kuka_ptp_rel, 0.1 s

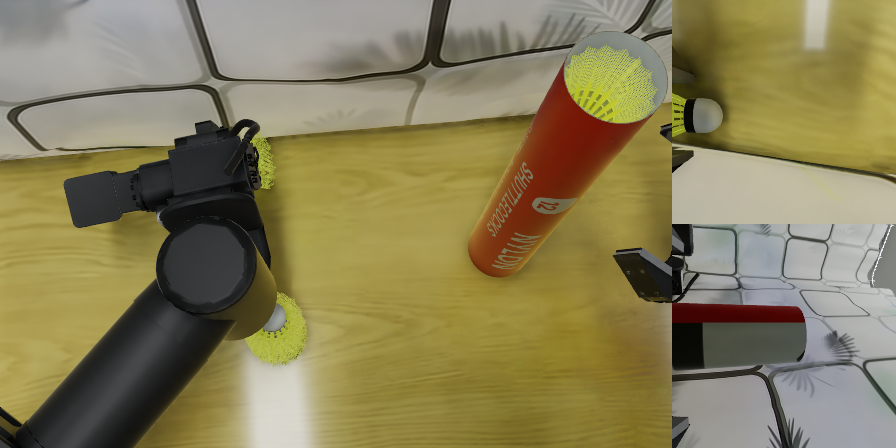R joints 20 -26 -3 -100 -50 -26 65, 345 -225 277, 47 77 43, 85 -52 0, 106. L joints -25 16 -49 -89 119 -50 64, 495 111 27, 43 -3 -90, 90 10 42, 51. Camera 152 27 844, 31 -4 -95, -11 -99 0

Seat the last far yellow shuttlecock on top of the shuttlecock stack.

R: GRIP(106.0)
L: PTP_REL {A1 -0.04, A2 -0.09, A3 0.02, A4 0.22, A5 0.04, A6 0.06, A7 -0.09}
L: GRIP(49.8)
